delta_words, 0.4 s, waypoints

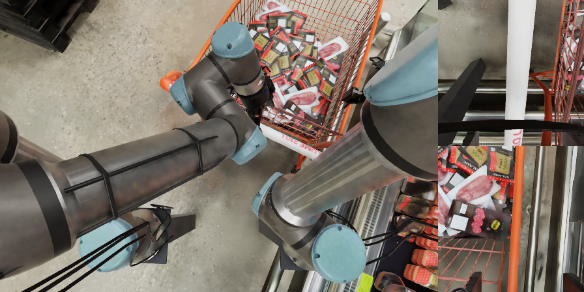R 449 787 335, 1 100 2, 93 0 -36, 87. L 108 668 261, 34 93 -16, 43 0 90, 88. Camera 1616, -4 97 26, 100 5 0

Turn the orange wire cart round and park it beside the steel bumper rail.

R left 24 up 37 near 47 tipaway 0 open 1 L left 23 up 38 near 46 tipaway 0 close 1
